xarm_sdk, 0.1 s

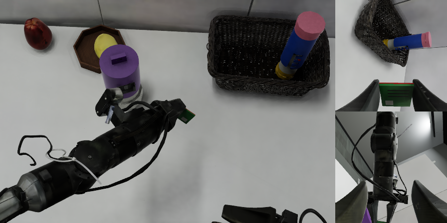R 120 -91 336, 29 95 15, 31 -24 92, 49. L 332 -2 258, 69 -58 -43, 17 -45 88, 33. Camera 16 -16 951, 41 3 -91, 7 -100 0
right.set_servo_cartesian([120.0, -91.2, 335.9, 81.0, -21.5, 166.2])
right.set_gripper_position(415)
left.set_servo_cartesian([331.7, -1.9, 258.4, 116.2, -12.1, 44.1])
left.set_gripper_position(280)

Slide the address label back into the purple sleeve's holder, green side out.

right.set_servo_cartesian([120.0, -91.2, 336.0, 81.0, -21.5, 166.2])
right.set_gripper_position(422)
left.set_servo_cartesian([357.3, 12.6, 246.3, 117.5, -20.2, 49.7])
left.set_gripper_position(189)
